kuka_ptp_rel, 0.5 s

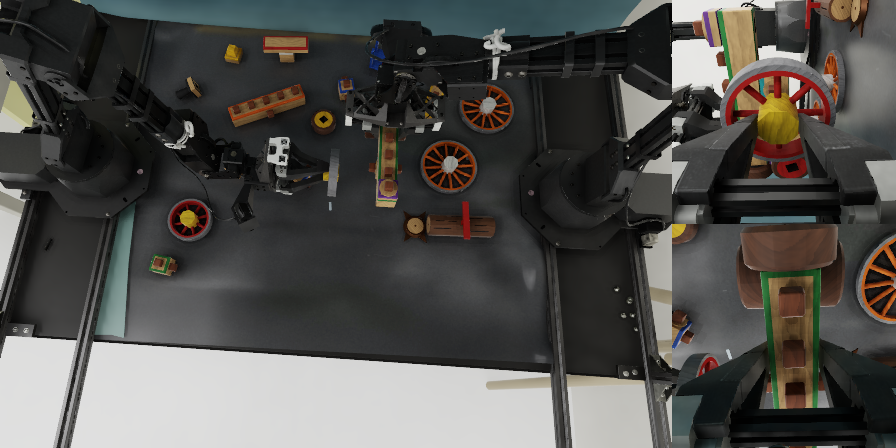R joints -6 6 10 -4 73 85, 54 -88 148, 7 -1 -100, 0 -100 1, 31. L joints -3 22 54 -2 -74 91, -13 19 114, -1 -100 -3, 0 3 -100, 27. Camera -307 -14 811, 27 1 -96, 7 -100 1

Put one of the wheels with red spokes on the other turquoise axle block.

R: GRIP(0.0)
L: PTP_REL {A1 0.74, A2 1.64, A3 -4.82, A4 0.42, A5 3.25, A6 -0.05}
L: GRIP(0.0)
